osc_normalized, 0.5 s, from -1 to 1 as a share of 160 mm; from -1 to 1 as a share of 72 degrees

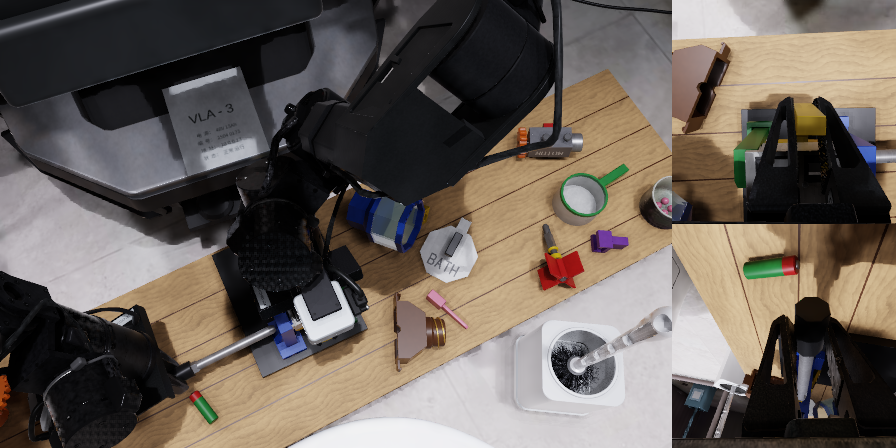R 283 -130 206, 17 31 -93, -97 -10 -21, 17. L 302 36 246, 61 4 -79, 7 -100 0, 12. Camera 427 4 912, -33 12 -94, 34 94 0

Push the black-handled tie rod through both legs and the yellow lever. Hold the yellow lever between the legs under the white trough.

[0.023, 0.026, 0.008, 0.000, 0.000, 0.000, 1.00, 0.000, 0.000, 0.000, 0.000, 0.000, 0.000, 1.00]
